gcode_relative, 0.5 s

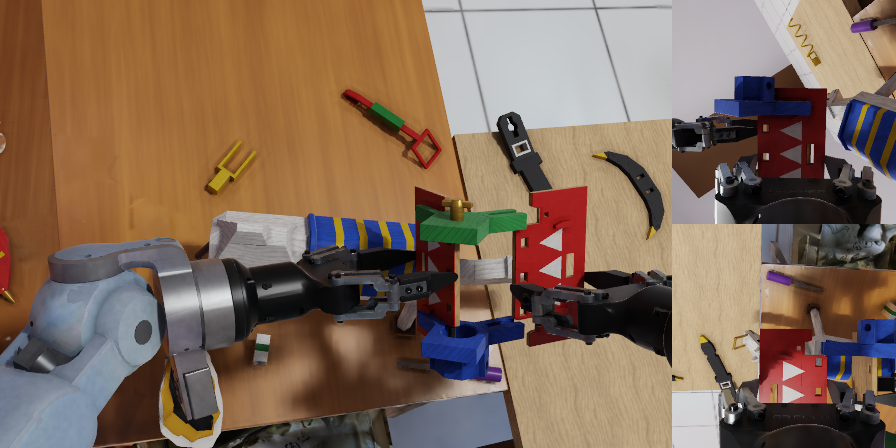R 466 -87 235, 45 17 -88, -17 98 11, 74. L 489 20 220, 18 -98 -12, 53 20 -82, 74. Camera 294 213 872, 34 -16 -93, -6 -99 14

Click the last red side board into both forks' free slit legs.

T1 G91 G1 X-1.7 Y9.5 Z1.5 A0.4 B0.0 C-0.4 S32.3
T2 G91 G1 X0.0 Y0.0 Z0.0 A0.0 B0.0 C0.0 S33.1
